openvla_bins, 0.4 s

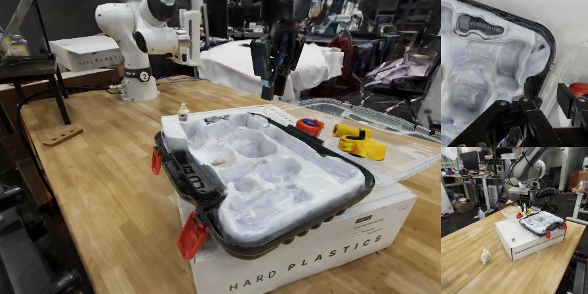R 96 -102 409, -3 87 50, 67 -35 65, 31. Camera 330, 0 -87 -50

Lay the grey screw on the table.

94 126 124 127 149 141 77
